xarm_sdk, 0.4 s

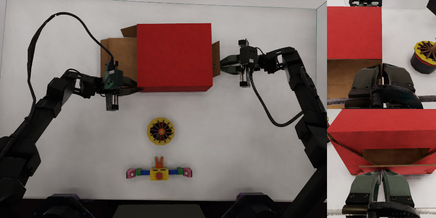R 492 -202 60, 0 86 -51, 100 -1 -1, 0. L 417 64 84, 0 -85 -52, -100 0 1, 3. Camera 298 -4 854, 7 -1 -100, -1 -100 1
right.set_servo_cartesian([492.2, -201.8, 60.0, -178.4, -59.1, 88.2])
right.set_gripper_position(0)
left.set_servo_cartesian([417.0, 64.2, 84.0, 179.0, -58.3, -89.0])
left.set_gripper_position(34)

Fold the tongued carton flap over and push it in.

right.set_servo_cartesian([494.9, -185.1, 69.9, -179.4, -59.8, 89.6])
left.set_servo_cartesian([418.2, 65.4, 80.3, 180.3, -58.0, -90.4])
left.set_gripper_position(0)
